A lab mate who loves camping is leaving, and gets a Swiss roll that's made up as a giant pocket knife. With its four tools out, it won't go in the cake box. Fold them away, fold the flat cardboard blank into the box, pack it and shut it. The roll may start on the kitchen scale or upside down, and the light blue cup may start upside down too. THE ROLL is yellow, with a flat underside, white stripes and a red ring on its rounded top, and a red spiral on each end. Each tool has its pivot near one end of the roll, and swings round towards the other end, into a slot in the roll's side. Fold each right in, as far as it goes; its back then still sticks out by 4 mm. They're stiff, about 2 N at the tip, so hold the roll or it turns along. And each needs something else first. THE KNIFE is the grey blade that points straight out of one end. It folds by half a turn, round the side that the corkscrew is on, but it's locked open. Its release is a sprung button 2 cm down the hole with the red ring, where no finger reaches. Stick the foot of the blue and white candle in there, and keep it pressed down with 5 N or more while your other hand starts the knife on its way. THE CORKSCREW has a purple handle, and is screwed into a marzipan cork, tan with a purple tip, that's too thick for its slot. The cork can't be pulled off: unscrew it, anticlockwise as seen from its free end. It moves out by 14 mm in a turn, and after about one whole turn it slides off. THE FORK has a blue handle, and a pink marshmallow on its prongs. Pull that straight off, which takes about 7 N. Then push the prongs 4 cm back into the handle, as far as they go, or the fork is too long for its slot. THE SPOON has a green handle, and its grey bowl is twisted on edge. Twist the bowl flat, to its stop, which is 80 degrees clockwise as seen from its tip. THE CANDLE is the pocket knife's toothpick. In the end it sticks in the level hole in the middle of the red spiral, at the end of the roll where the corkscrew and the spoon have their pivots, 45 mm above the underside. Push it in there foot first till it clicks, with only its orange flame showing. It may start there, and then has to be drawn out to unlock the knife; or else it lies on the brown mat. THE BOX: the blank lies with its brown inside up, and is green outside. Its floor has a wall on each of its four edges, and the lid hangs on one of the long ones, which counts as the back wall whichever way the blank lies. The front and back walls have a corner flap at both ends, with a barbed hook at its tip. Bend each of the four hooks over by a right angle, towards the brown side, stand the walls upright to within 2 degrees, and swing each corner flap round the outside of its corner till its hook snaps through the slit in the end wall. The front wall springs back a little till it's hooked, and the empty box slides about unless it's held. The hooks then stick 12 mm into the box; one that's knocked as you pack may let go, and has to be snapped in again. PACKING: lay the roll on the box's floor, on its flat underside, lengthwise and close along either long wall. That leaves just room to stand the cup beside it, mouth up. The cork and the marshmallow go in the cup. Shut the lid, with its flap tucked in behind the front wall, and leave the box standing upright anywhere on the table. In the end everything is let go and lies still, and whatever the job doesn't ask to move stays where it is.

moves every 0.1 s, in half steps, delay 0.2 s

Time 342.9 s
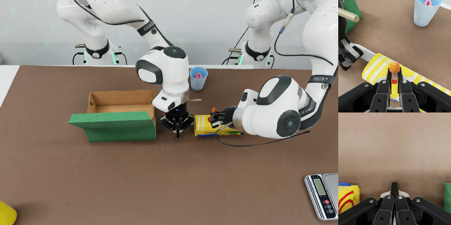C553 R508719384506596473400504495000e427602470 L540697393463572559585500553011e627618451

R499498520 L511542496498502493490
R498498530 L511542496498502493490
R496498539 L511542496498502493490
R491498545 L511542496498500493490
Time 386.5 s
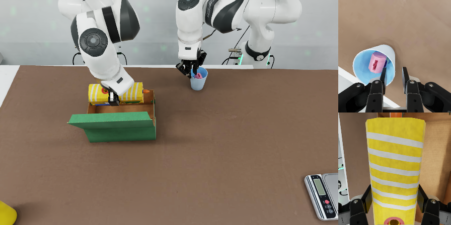C553 R452686409498594534506534406069e416588496 L524700446510599507418512445027e597588518

R503564497 L499520502
R503566497 L497508500501498498473
R501568496 L497502500500498500473
R500568497 L496500502500500500473
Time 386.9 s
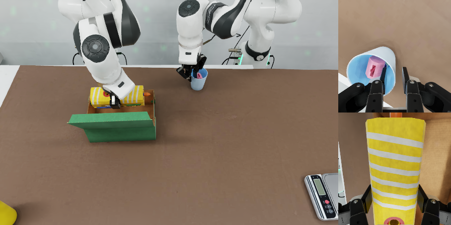C553 R452692410499594534506534406069e416588494 L524705447510599507418513445027e597588516

R498566496 L496498502500500500488
R497566497 L497498500500500500493
R495564496 L497498500500500500493
R495560496499500507490 L497476500500500500494
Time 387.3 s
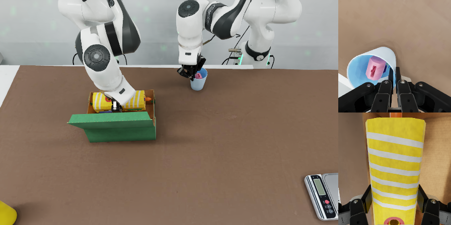C553 R452699410500594535506534406069e416589492 L524705447511599507418513445006e597588515

R495554496499498507490 L497454500
R494550495499498507490 L497432500
R494548495498498509490 L500414503
R493548496498498509490 L503424505
